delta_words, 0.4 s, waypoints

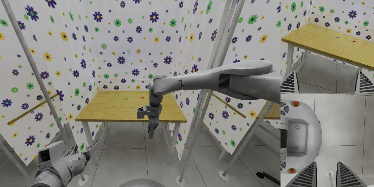R 69 537 493, -5 100 4, -6 -4 100, 42. L -240 425 334, 0 38 92, 95 -28 12, 119. Base. Camera 594, 0 44 90, 100 -1 0

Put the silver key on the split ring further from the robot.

R left 13 down 3 away 6 tipnear 3 ccw 4 tipright 3 open 1 L close 1
